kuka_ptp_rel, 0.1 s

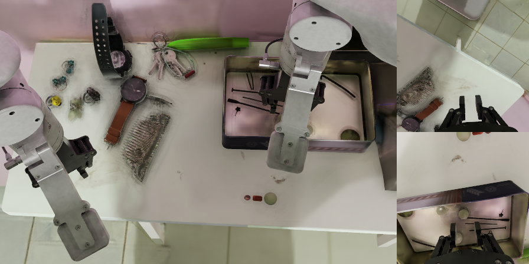R joints 121 24 -129 -86 19 -32 65, 442 -106 54, 1 1 -100, 14 99 1, 29. L joints -136 47 133 -116 -23 -5 -72, 330 197 73, 0 0 -100, -54 84 0, 17. Camera 138 -6 708, 37 4 -93, 2 -100 -4

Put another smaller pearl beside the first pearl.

R: PTP_REL {A1 -0.23, A2 -0.04, A3 -0.09, A4 -0.21, A5 -0.38, A6 0.24, A7 -0.41}
R: GRIP(29.0)
L: GRIP(16.9)
